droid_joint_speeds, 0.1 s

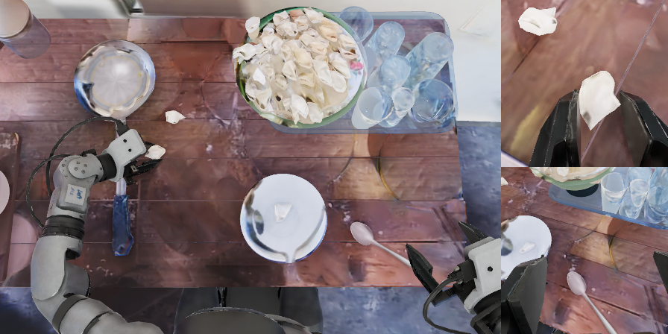R joints 38 -61 -98 -35 71 80 52, 165 -277 244, 74 33 -58, 38 -92 -3, 80. L joints -44 62 -41 34 -35 5 -54, 343 192 10, 38 -64 -67, -86 -50 -1, 30. Camera 150 -7 865, 19 0 -98, 0 -100 0

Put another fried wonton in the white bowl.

[0.00, 0.00, 0.00, 0.00, 0.00, 0.00, 0.00, 0.00, 0.00, 0.06, 0.02, -0.10, -0.04, 0.06, 0.00, 0.67]
